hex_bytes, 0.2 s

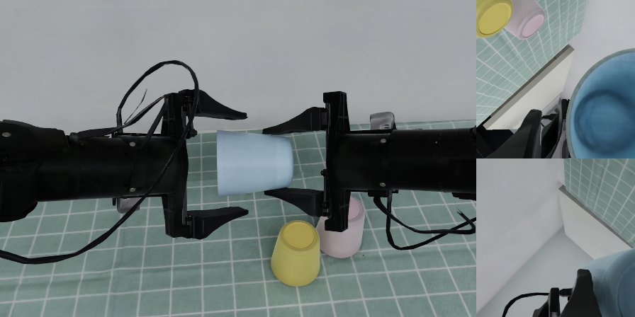R 34 340 306, -84 39 37, 0 69 -72, 60. L -17 331 298, 82 42 39, 1 -69 72, 100. Camera 575, -2 74 68, 100 3 0

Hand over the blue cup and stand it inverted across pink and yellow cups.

8028057EE80080080075A7FC7F57E6800800800000
